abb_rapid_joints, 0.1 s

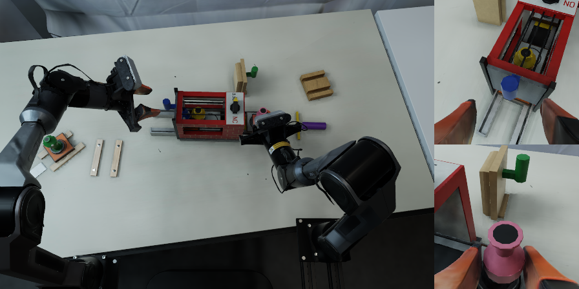R joints 31 105 -18 26 -54 -3, 340 -193 81, 88 9 -46, 11 -99 1, 30. L joints 0 105 -73 -53 57 96, 376 96 176, 17 -69 -71, -97 -24 0, 53. Camera 6 -2 869, 32 -7 -94, -14 -99 2
T_ROB_R: MoveAbsJ [31.1,104.6,-17.9,26.5,-53.8,-3.3], vmax, fine, tool0;
T_ROB_R: g_MoveTo 29.7;
T_ROB_L: MoveAbsJ [-0.4,105.3,-73.0,-53.0,56.9,96.3], vmax, fine, tool0;
T_ROB_L: g_MoveTo 52.8;

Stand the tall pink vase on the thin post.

T_ROB_R: MoveAbsJ [31.4,104.4,-18.6,26.4,-54.9,-2.8], vmax, fine, tool0;
T_ROB_R: g_MoveTo 18.3;
T_ROB_L: g_MoveTo 52.3;
